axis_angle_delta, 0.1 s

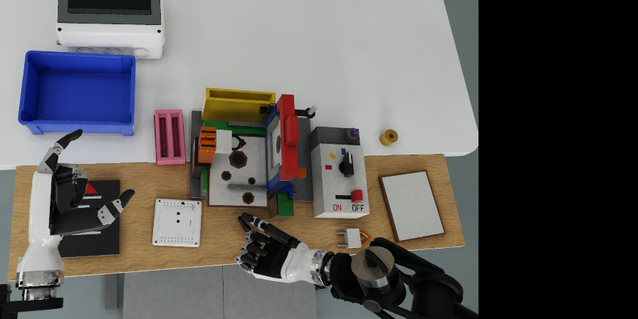R 265 69 60, 94 34 -1, -1 -1 -100, 31, tips -112 113 151, -125 168 165, -106 114 121, -122 112 104, -143 110 95. L 316 287 221, 57 -76 31, 79 62 5, 96, tips 45 84 183, 45 208 189, 52 125 145, 71 129 131, 93 133 126. Camera 153 203 774, 29 -17 -94, -4 -98 17

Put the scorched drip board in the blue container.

right position: 0.0 0.0 0.0; rotation: 0.46 0.76 -0.45 0.1; gripper: 3.6; thumb: 0.0 0.0 0.0; index: 0.0 0.0 0.0
